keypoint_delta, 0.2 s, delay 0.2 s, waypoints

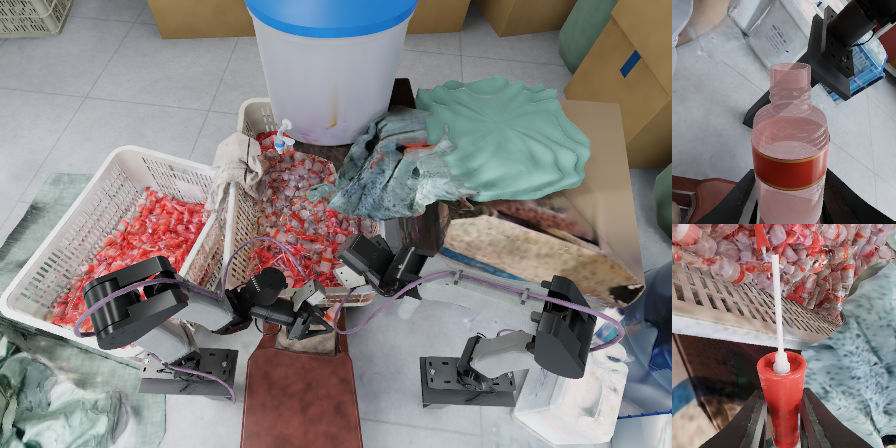R 107 802 399, 0 72 69, -53 -59 61, 16. L -2 894 253, 90 42 -14, 15 -59 -79, 29. Camera 1324, 2 86 50, 100 -2 0

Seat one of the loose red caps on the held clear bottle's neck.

R504489467445456540455474506 L500500500496518523504483477
